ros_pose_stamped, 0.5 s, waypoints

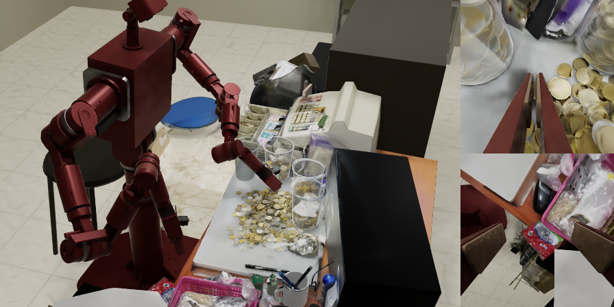R 330 -414 152, 23 1 -97, 62 -78 14, 74. L 491 117 19, 40 45 -80, 75 -67 0, 2. Camera 880 -1475 1280, -28 78 -56, 94 34 0
right_pose: {position: {x: 0.3303, y: -0.4144, z: 0.1518}, orientation: {x: 0.936, y: 0.334, z: 0.110, w: 0.035}}
right_gripper: {position: 0.0740}
left_pose: {position: {x: 0.4908, y: 0.1172, z: 0.0185}, orientation: {x: -0.866, y: -0.388, z: -0.286, w: 0.130}}
left_gripper: {position: 0.0024}

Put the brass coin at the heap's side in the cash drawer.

right_pose: {position: {x: 0.3304, y: -0.4146, z: 0.1520}, orientation: {x: 0.936, y: 0.333, z: 0.110, w: 0.035}}
left_pose: {position: {x: 0.4858, y: 0.1327, z: 0.0186}, orientation: {x: -0.855, y: -0.411, z: -0.282, w: 0.140}}
left_gripper: {position: 0.0003}
